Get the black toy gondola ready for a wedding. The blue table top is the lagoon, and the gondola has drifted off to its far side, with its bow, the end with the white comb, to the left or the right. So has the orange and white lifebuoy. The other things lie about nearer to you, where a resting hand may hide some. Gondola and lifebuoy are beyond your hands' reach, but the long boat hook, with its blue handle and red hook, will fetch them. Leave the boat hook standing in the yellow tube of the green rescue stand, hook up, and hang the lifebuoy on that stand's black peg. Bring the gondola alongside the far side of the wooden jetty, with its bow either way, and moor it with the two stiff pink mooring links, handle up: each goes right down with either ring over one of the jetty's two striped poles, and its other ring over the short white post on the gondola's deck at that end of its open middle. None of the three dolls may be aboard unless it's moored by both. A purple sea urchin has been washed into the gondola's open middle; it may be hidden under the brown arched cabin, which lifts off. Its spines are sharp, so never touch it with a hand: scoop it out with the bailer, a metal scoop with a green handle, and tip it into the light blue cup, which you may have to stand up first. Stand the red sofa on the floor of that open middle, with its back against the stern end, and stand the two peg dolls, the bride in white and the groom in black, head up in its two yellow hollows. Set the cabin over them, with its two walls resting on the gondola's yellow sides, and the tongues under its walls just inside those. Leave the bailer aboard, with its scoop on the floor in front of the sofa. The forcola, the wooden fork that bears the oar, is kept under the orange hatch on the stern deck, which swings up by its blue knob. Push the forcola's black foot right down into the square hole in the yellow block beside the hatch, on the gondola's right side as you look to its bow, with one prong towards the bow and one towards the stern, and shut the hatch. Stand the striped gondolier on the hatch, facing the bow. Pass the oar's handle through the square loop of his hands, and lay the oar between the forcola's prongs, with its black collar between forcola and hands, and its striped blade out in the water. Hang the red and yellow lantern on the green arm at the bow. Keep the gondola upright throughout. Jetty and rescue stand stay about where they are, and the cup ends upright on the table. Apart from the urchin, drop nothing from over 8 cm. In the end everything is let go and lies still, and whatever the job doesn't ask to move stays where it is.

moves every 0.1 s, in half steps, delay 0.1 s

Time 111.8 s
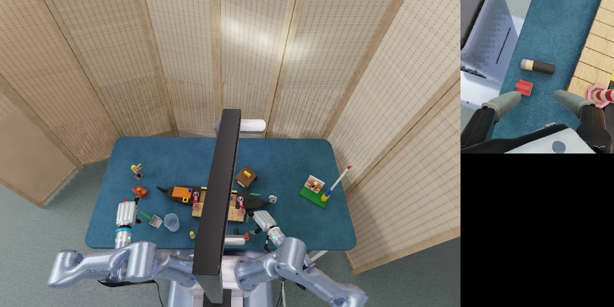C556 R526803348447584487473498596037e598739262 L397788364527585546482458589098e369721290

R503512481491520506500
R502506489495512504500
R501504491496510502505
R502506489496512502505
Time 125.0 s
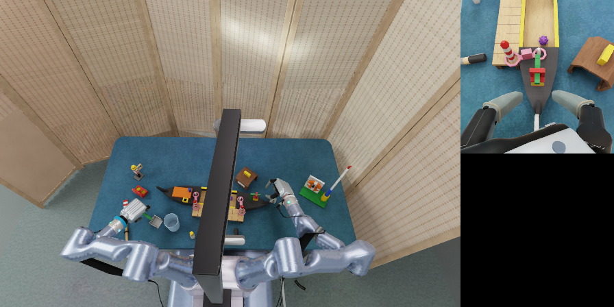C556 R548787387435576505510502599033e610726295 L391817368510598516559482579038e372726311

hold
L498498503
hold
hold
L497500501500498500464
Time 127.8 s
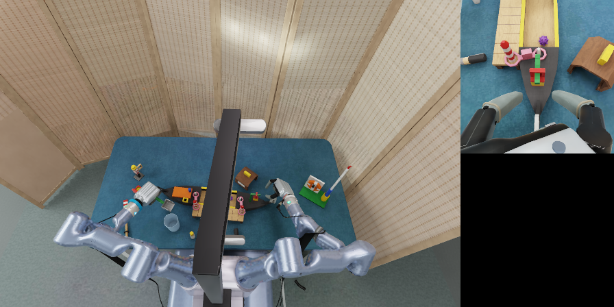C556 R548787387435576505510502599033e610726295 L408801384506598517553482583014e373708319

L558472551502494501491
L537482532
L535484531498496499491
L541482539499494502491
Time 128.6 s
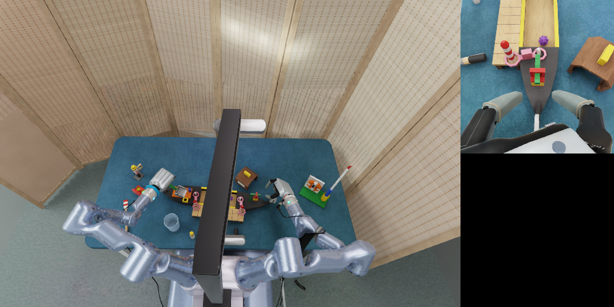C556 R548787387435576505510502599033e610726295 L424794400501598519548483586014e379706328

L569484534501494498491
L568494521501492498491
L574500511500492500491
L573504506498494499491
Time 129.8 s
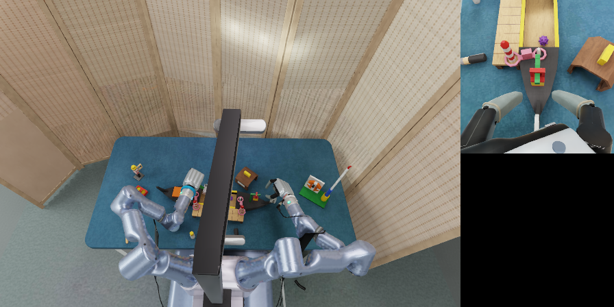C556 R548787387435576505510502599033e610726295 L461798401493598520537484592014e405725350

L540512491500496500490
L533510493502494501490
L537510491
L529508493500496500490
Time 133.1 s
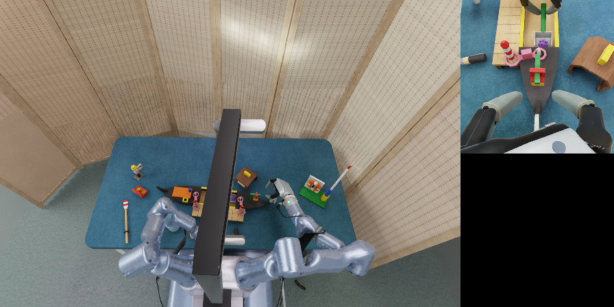C556 R548787387435576505510502599034e610726295 L489816397506598518528481594014e431746348

L487510501497502479490
L484508502498502477490
L487506501498500477490
L486504500499500480490
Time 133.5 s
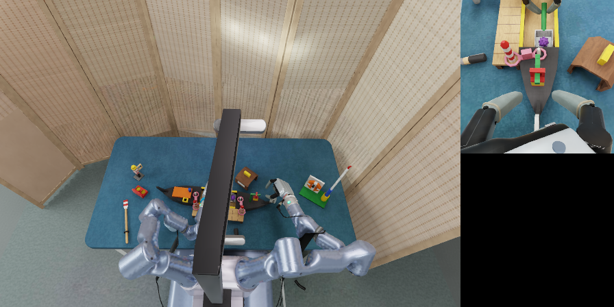C556 R548787387435576505510502599034e610726295 L487818397523596516524478594014e424747347

L486482503498500484490
L486464503499500490490
L491450503501500488490
L489448502499500487490
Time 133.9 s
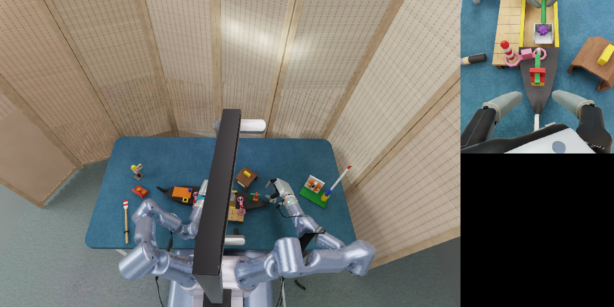C556 R548787387435576505510502599034e610726295 L485814397533593515522477595014e417745347

L491468503500500493490
L495488504
hold
hold
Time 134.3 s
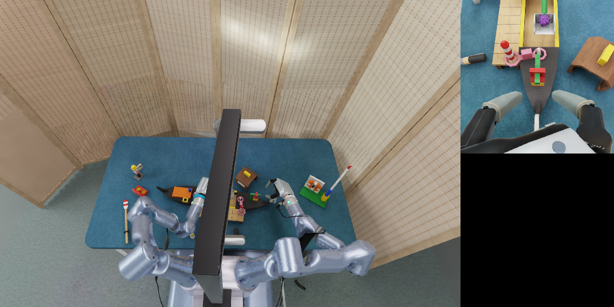C556 R548787387435576505510502599034e610726295 L483809398537592515521476595014e412741347

L477484492500506500490
L451470484500514500490
L432462486501516503490
L452476492501510503490
L456476490502510501490
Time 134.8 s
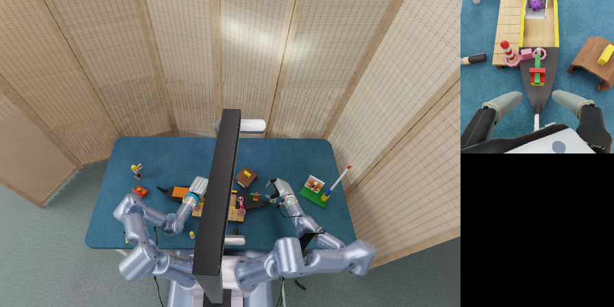C556 R548787387435576505510502599034e610726295 L475803395538592512529476593014e403733347

L449470483500514500490
L432464483501516503490
L455476492501510503490
L455480489501510503490
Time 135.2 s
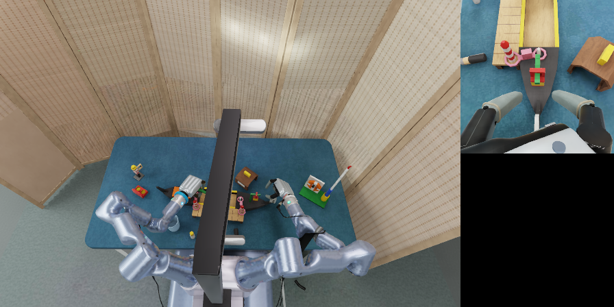C556 R548787387435576505510502599034e610726295 L465797392539592509537476590014e393721343

L448472480500516500490
L430468482502516504490
L453480490501510506490
L451488491501512506491
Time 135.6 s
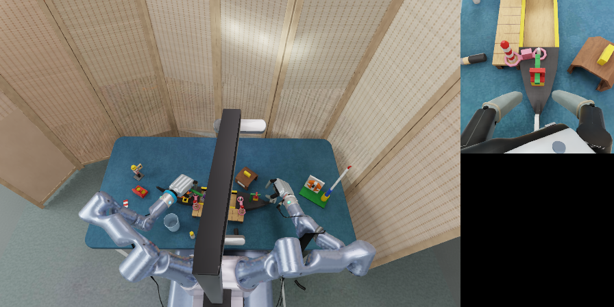C556 R548787387435576505510502599034e610726295 L456792389540591505545476586014e385711338

L442486483502516501491
L423486482504518505491
L425494479502518504491
L424500480504520505491
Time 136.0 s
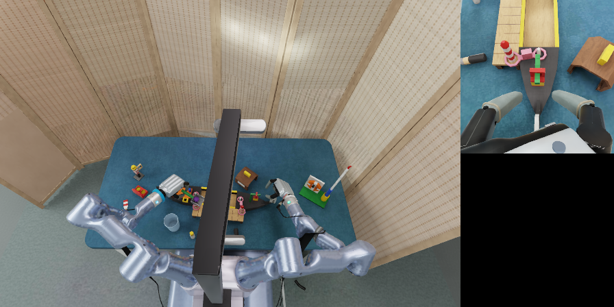C556 R548787387435576505510502599034e610726295 L444789386541591500553476581014e382703332

L422506479504520505491
L453504488502512504491
L456506487501512503491
L445508482500516500491
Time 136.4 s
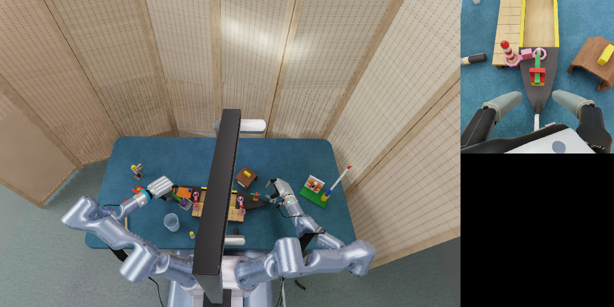C556 R548787387435576505510502599034e610726295 L432789382540592496562476575014e380702330

L430514482502516504491
L456512483502512501491
L466508487502512501491
L466508487500512500491
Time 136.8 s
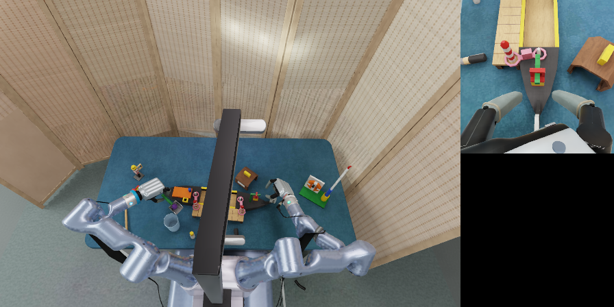C556 R548787387435576505510502599034e610726295 L422791379538592493569476568014e379706329

L466508489502508501491
L475506488500506500491
L481504489500506500491
L483504493500506500491
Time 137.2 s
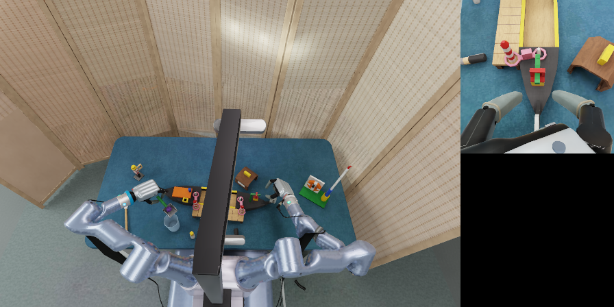C556 R548787387435576505510502599034e610726295 L416792378538592491573476564014e378710329

L486504493
L487504494500504500491
L487504494
L487504494500504500491
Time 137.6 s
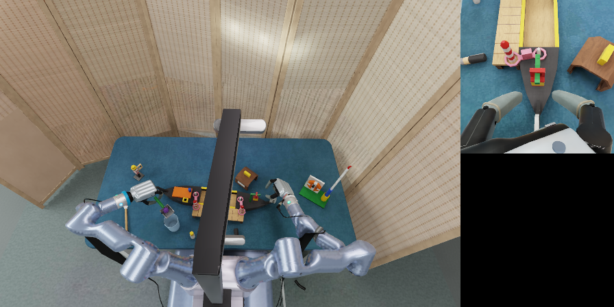C556 R548787387435576505510502599034e610726295 L413792377538592490575476562014e378713328

L490504493
L495504497
hold
hold
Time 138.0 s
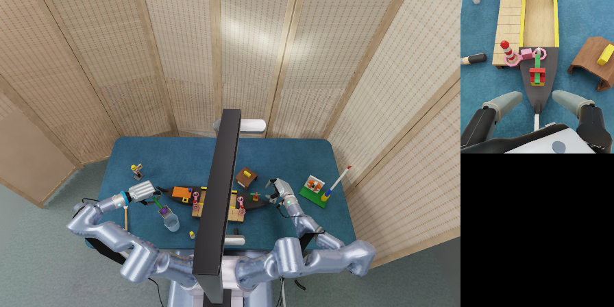C556 R548787387435576505510502599034e610726295 L411793376537592490576476561014e378715328

hold
hold
L503494495509500511491
L506486492522500522491
L507478493524500526491
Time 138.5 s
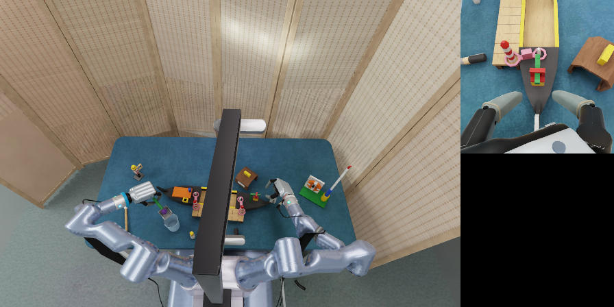C556 R548787387435576505510502599034e610726295 L411793376532595495577477559014e378712328

L504480493522500524491
L506478494523500523491
L508480496525498524491
L509480494525496524491
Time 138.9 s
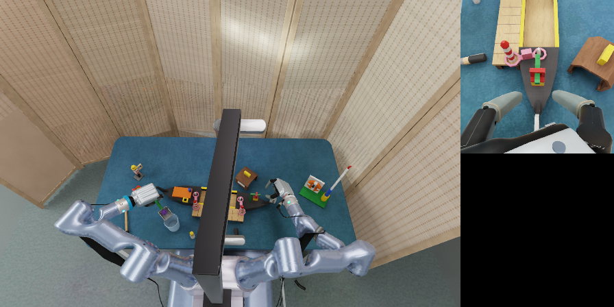C556 R548787387435576505510502599034e610726295 L413789374514598513582481554014e377699325

L507480493522498524491
L507482490523498523491
L509484489523498523491
L514488483520496521491
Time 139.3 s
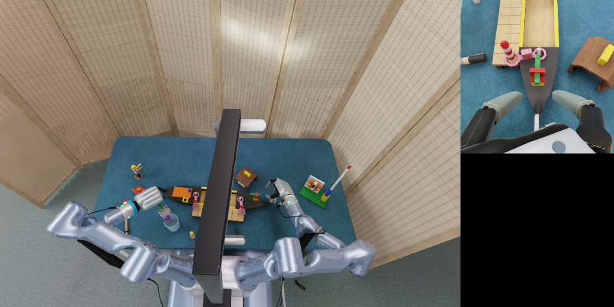C556 R548787387435576505510502599034e610726295 L414785372496595532585486551014e377692320

L518488483520498521491
L518492481520498521491
L518492481521498519491
L519492479521498519491
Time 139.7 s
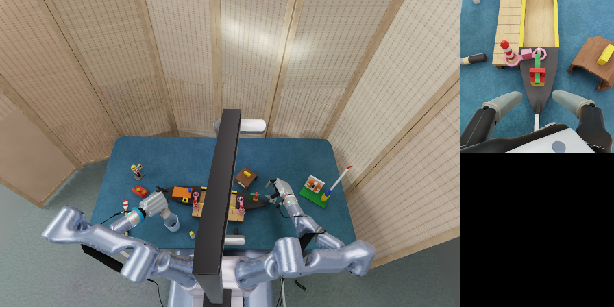C556 R548787387435576505510502599034e610726295 L418783369481586547587492550014e375692316

L522492478521498519491
L519494482518498517491
L516496484513498513491
L513496487511498509491
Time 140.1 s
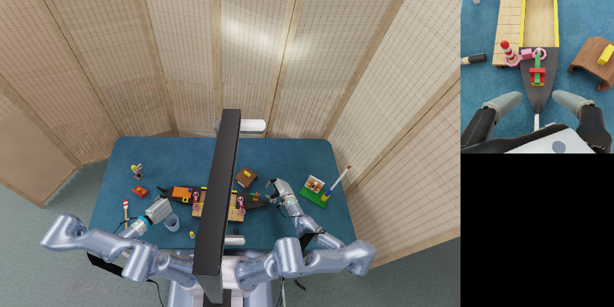C556 R548787387435576505510502599034e610726295 L421781366468574560587498549014e373697312

L510498492507498504491
L509498494507498504491
L509494494511498509491
L511494491511500509491
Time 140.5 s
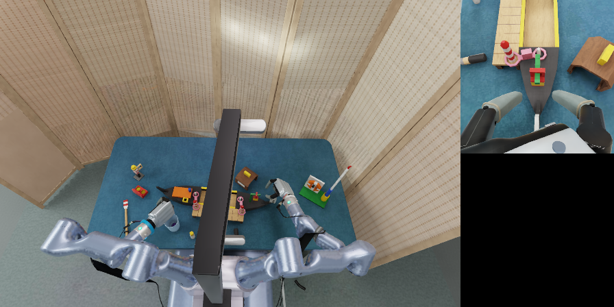C556 R548787387435576505510502599034e610726295 L423781364463567564587500549014e371701309

L511496491509500508491
L509496494505500503491e493516481
L505500496e497508486
hold
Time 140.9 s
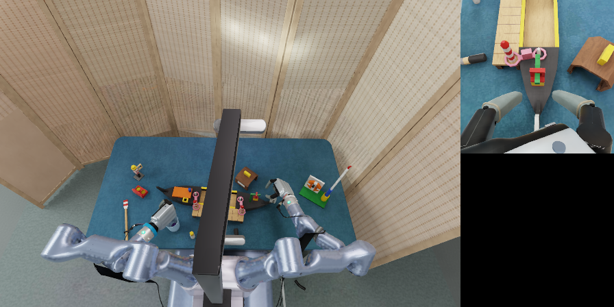C556 R548787387435576505510502599034e610726295 L424780362460562568587502549014e370705307

hold
hold
L509494530499498497491
L517492557498496496491
L523486573497496493491
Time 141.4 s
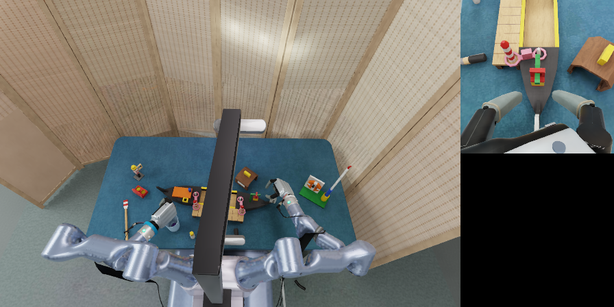C556 R548787387435576505510502599034e610726295 L425780366460563567586501551014e370705308

L517492547496498495491
L515490549498498496491
L518492560496496495491
L521486572497496493491
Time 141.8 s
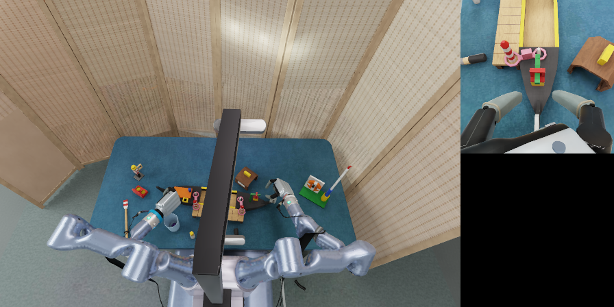C556 R548787387435576505510502599034e610726295 L428778377461566564585499553014e373703315

L512492547
L511492548499498497491
L515494561496496495491
L522488575497496493491
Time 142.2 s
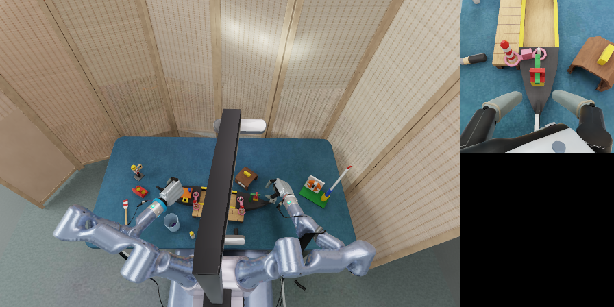C556 R548787387435576505510502599034e610726295 L431777389462569562584497555014e376701322

L517492547
L523496542497496493491
L533504551493494488491
L531500547495496489491
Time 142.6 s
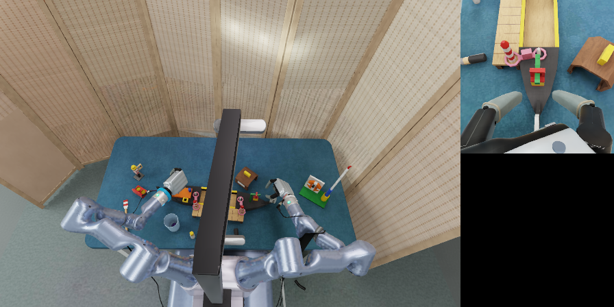C556 R548787387435576505510502599034e610726295 L435776399464572559582494558014e379701329

L540512530492492487491
L555524522488488482491
L546516514491492484491
L542520502491492484491
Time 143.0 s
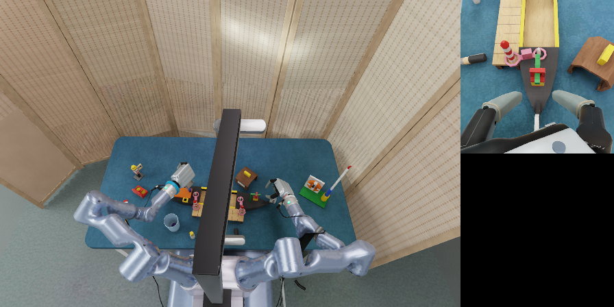C556 R548787387435576505510502599034e610726295 L444779406468579552577490563014e384706336

L549532492489488481491
L559534487489488481491
L558534486489488481491
L561536485488488478491
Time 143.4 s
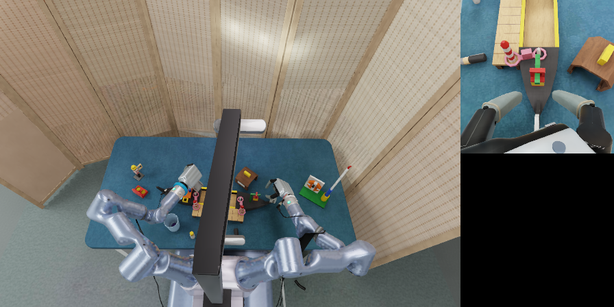C556 R548787387435576505510502599034e610726295 L453784404474586544571486569014e389715341

L556536485487488479491
L556534485487488479491
L559536484487486479491
L557536483489488481491
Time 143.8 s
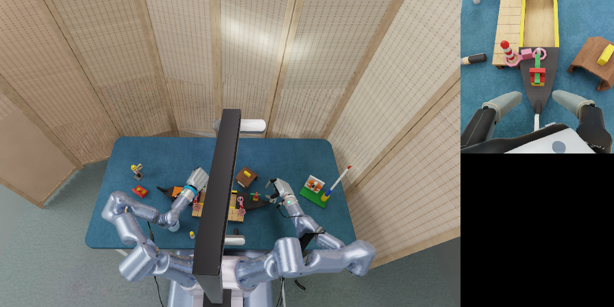C556 R548787387435576505510502599034e610726295 L464792402484592535562482577014e396726345

L560536482489488481491
L557536483487488479491
L554532484489490481491
L533520491493494488491
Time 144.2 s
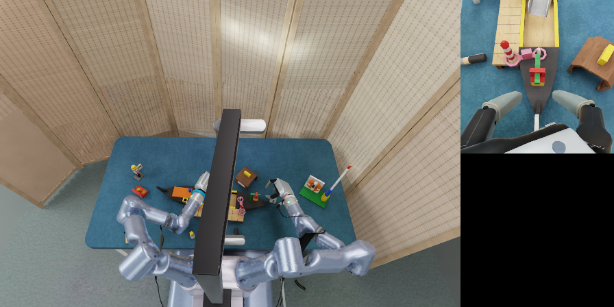C556 R548787387435576505510502599034e610726295 L475799398495596526552480583014e404737346

L527516492494494491491e527516503
L526516493494494491491e527516503
L529516493494496491491
L523512494496496492491
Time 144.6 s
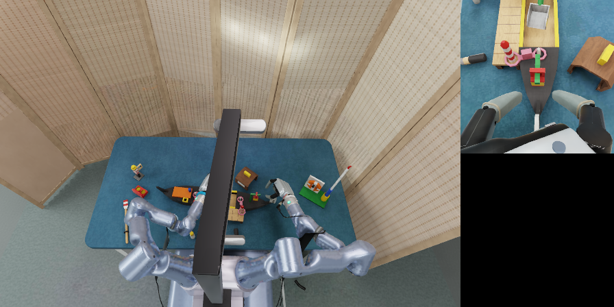C556 R548787387435576505510502599034e610726295 L481802397501598522547481586014e409742346

L518510495496496495491
L515508496498496496491
L512506496498496496491
L514506497498498496491
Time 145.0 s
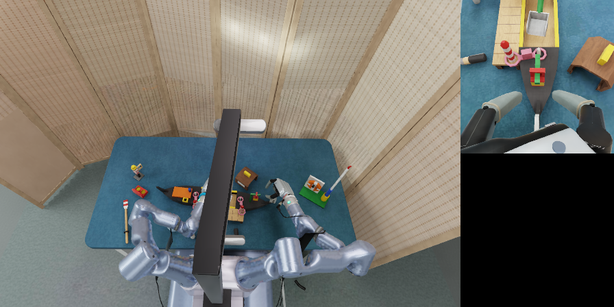C556 R548787387435576505510502599034e610726295 L484805396504598519544481588014e412745345

L514506497498498496491
L512508496498498496491
L508504496
hold
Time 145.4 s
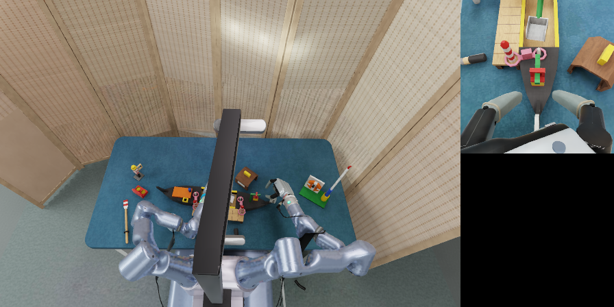C556 R548787387435576505510502599034e610726295 L487806395506598518542481589014e414747344

hold
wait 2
L502508501500496500491
L503518499500492500491
L501530498
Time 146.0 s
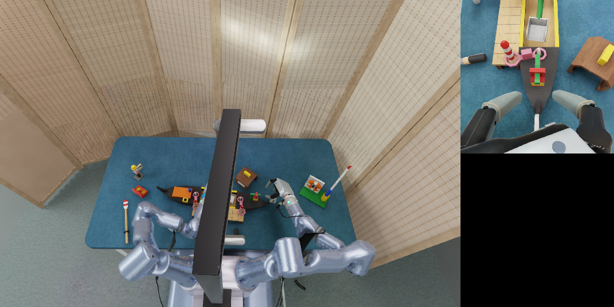C556 R548787387435576505510502599034e610726295 L487807395506598518540481590014e415748344

L501530498
L498526499
L500522500
L500520500
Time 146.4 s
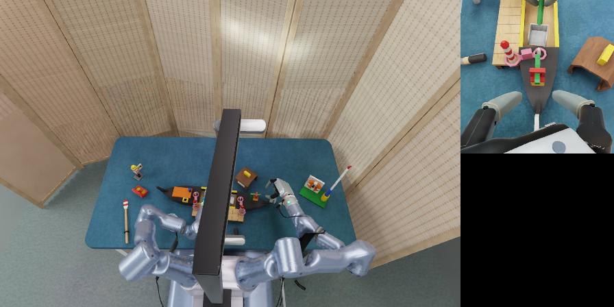C556 R548787387435576505510502599034e610726295 L487812395506598518538481590014e418751342

L499518497e508496506
L499516497e508494506
L497510501
L497512501
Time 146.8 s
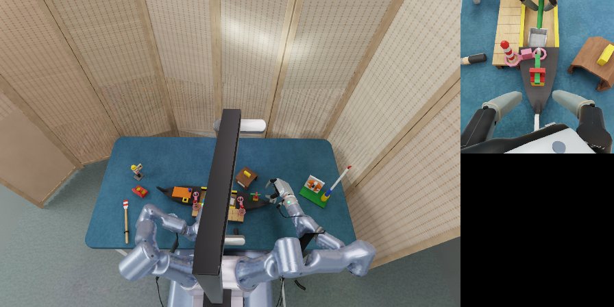C556 R548787387435576505510502599034e610726295 L487815395506598518538481590014e419751343

L501514498
L501512498
L498506499
hold
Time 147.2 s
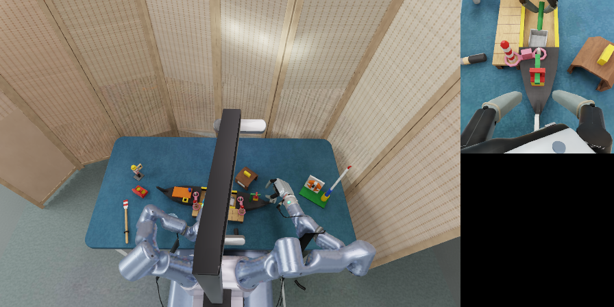C556 R548787387435576505510502599034e610726295 L487817395506598518538481590014e419752342

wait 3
L498502499500500500520
L498502499500500500520
L500502500500500500513
L499500502500500500505
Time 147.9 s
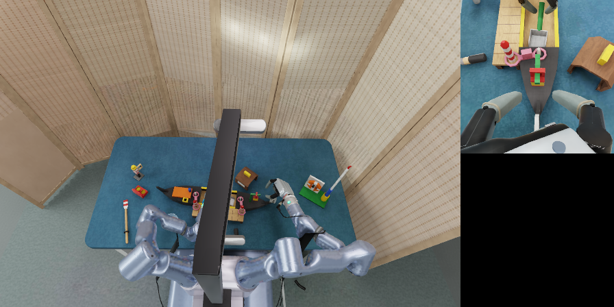C556 R548787387435576505510502599034e610726295 L487817395506598518538481590023e419752342

L500500500
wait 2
L498482499
L499464497
L496444499
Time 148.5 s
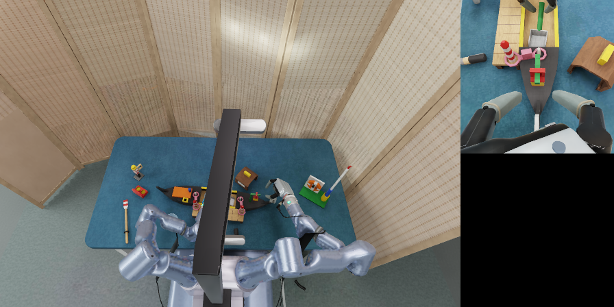C556 R548787387435576505510502599034e610726295 L487815394505598518539481590024e419751343

L491436499501498503500
L465452505502494516500
L446472509503492528500
L433488513502490533500
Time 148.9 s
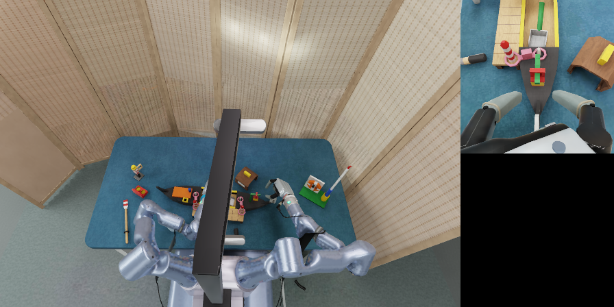C556 R548787387435576505510502599035e610726295 L482805395497598519539483591024e417746346

L435492514502490533500
L432496515503490536500
L435496514503490536500
L460496509503494521500
